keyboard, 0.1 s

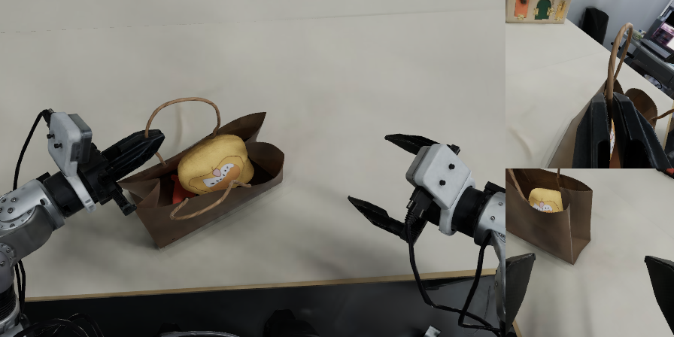R 143 741 179, -77 42 48, 53 2 84, 81. L -115 732 215, 81 14 57, 57 -44 -70, 3. Camera 936, 0 97 24, 100 0 0

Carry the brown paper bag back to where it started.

L> x3
